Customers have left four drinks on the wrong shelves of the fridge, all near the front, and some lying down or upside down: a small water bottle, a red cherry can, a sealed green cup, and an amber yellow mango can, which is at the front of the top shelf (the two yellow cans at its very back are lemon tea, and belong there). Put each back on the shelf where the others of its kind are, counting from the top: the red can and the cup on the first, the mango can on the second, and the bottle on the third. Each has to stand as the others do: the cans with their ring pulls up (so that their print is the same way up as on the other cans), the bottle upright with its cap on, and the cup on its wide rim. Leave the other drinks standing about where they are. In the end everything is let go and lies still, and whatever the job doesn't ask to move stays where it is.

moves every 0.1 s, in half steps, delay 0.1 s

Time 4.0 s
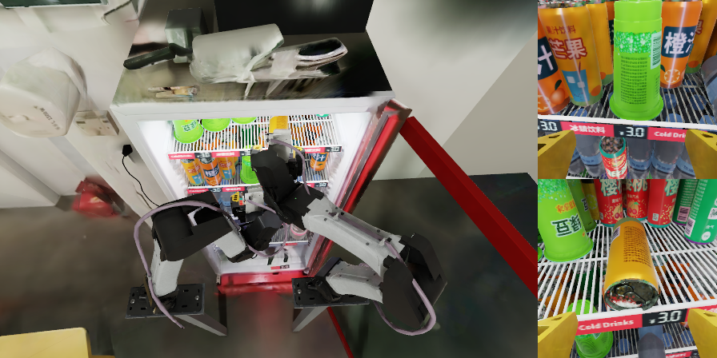C557 R506649375503528596600500496083 L487695368485518597599500515081

L508496523503496506500
L502494524504496504500
L502494526
L502496526
L506498525
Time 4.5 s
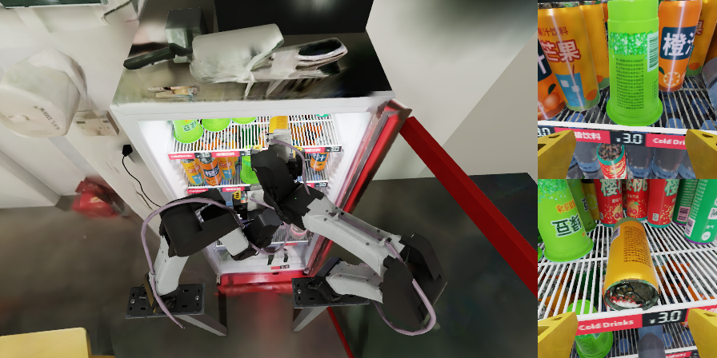C557 R506649375503528596600500496083 L487696370484516597599502516081

L508498527
L508498527
L508496521
L509494515
L511492511
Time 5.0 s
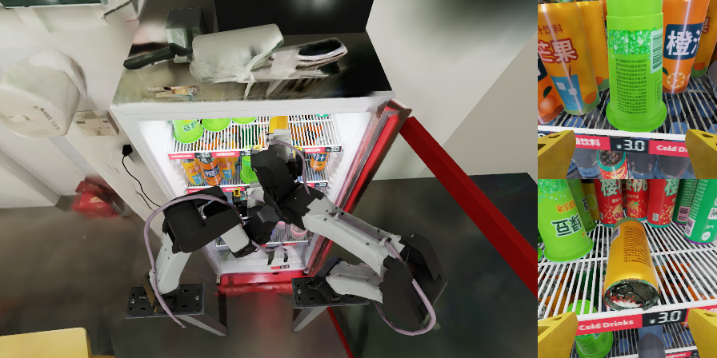C557 R506649375503528596600500496083 L486697373483517597599502517081

L509492511
L509492511
L509492511
L507494509
L503496506
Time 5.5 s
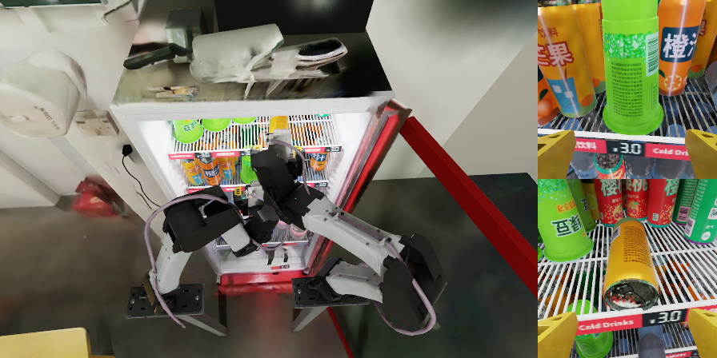C557 R506649375503528596600500496083 L487697374483516597599502516081

L502498504
hold
hold
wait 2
R500508518494500499500 L496504518500502498494
R501516534490500499500 L493510538502504498494
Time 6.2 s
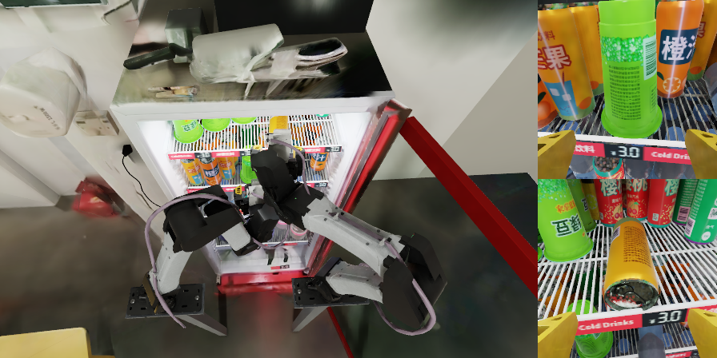C557 R506649375504528596600500496083 L488696375484515597599502516079

R498514544488498501494 L490516549500504500494
R492500545492496505494 L494520550498506504500
R488484543497496508495 L500514544498508502500
R486480541499496506500 L503508538500508502500
R487476535501496506500 L503506532498508502500
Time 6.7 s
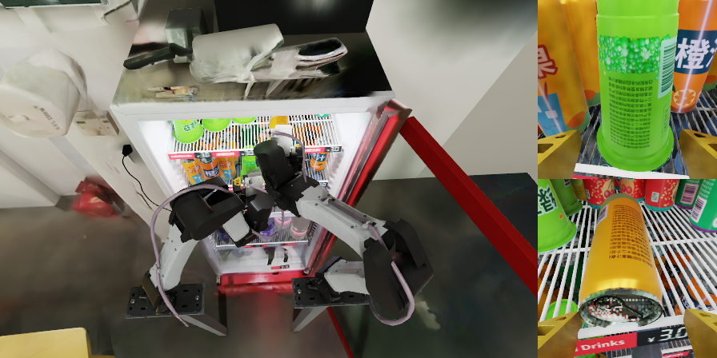C557 R508657383506537593600497494076 L485699385484514598599499516072

R489472533503496506500 L504506526498506502500
R489472529505496506500 L504506522
R489472529506496504500 L502508520
R490472525504496504500 L502508518
R490472525504498504500 L501504516
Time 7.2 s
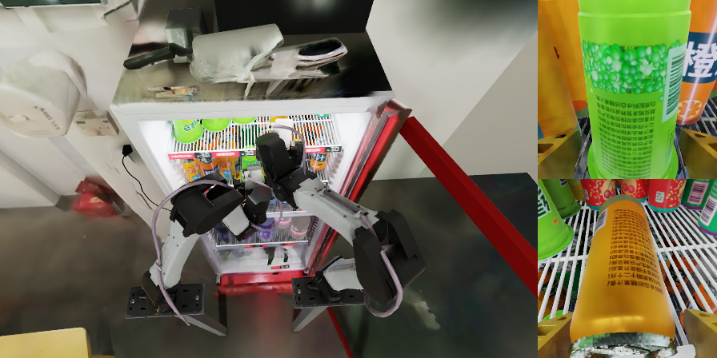C557 R508657388505538592600498495076 L485699391486514598599499515072

R490472523506498504500 L503504514
R490472523506498504500 L501506514
R492474523506498502500 L501508516
R492474525506498502500 L499508516
R490474519504498502500 L501508510
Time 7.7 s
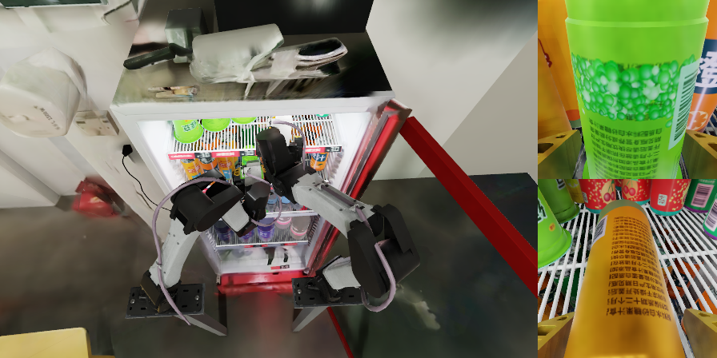C557 R508657392505538592600498495076 L484699394486514598599498515072

R491474513 L502508504
R491474509504498504500 L502510498498502504500
R493474509504498504500 L502508498
R493474509506498502500 L502508498
R494478505 L502504498
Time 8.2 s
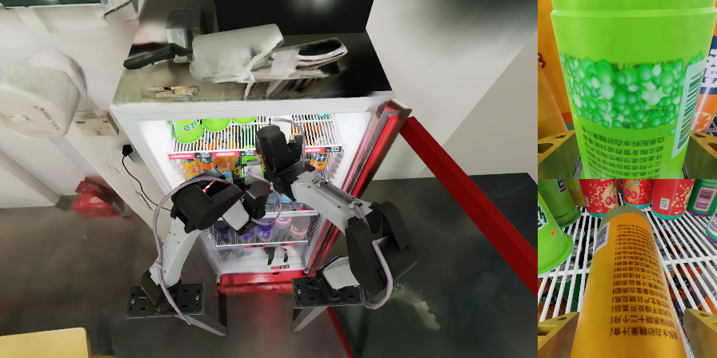C557 R507656393505538592600499496076 L484700395486514598599499514072

R496488504
R496490502
R498494502
hold
hold
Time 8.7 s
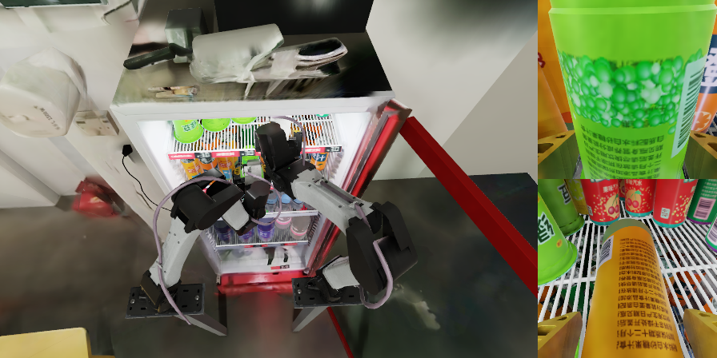C557 R507654394504536593600499496076 L484700395486514598599499514072

hold
hold
hold
R500500500500500502460 L500502500498500500474
R500502500498500502460 L500502500498500502474
R500490500506500501480 L498490498500500500480
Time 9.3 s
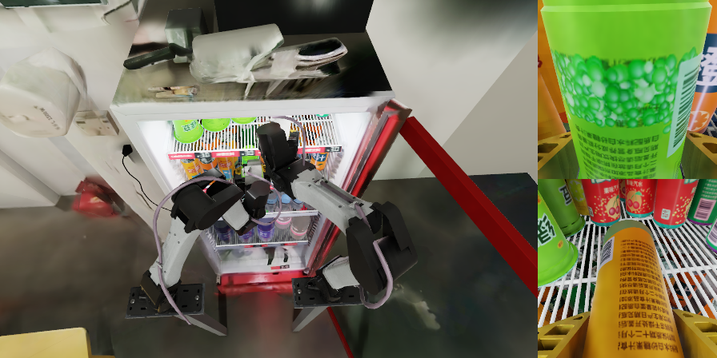C557 R507654394504536593600499496055 L485700395487514598599499513066

R500480500512500499481 L498478498500500500481
R500472500516500499481 L498470496500500500481
R506470495518502498490 L496462496
R511482491512504497490 L496464496
R513488489508504497490 L496464496
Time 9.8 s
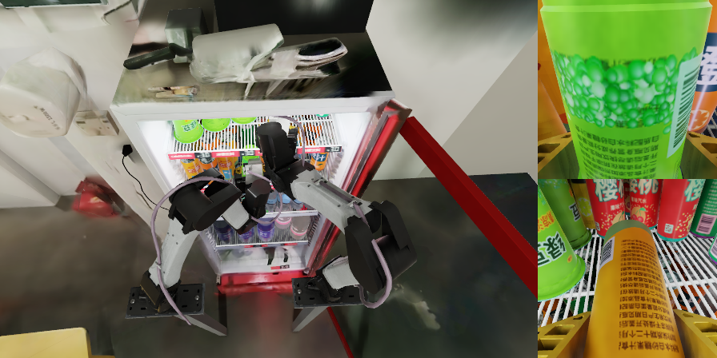C557 R506651395502530595600500498055 L485700395487517598599502513065

R513488489506506499490 L494466496504498496490
R513484489506506501490 L494466498504498496490
R513484491506506501490 L494466498504498494490
R513484491508506501490 L494466498506498495490
R511484491506504501490 L496466498506498495490
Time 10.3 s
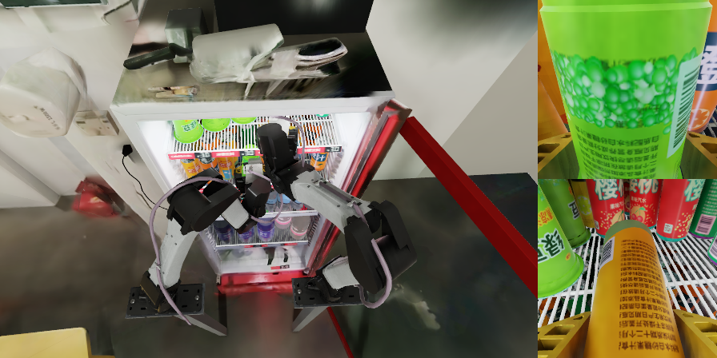C557 R506652395503530596600499497055 L484699395487518598599503513065

R509484491506504501490 L498468500507498493490
R504484494 L500470504507498493490
R502492496 L500478504506498495490
L500490502
L500496500
